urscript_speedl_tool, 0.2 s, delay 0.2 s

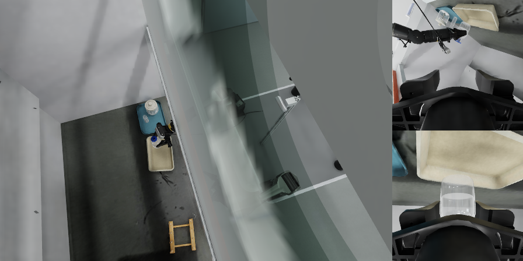R -234 1214 447, -71 59 -38, 47 0 -88, 55. L 29 1077 202, -74 20 65, -51 47 -72, 66. Camera 1325, 0 92 39, 100 0 0

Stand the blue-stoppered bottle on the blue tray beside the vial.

speedl(in_tool([0.040, -0.221, -0.031, 0.54, -0.02, 0.30]), a=5) # right
rq_move(121) # right
speedl(in_tool([0.000, 0.000, 0.000, 0.00, 0.00, 0.00]), a=5) # left
rq_move(60) # left
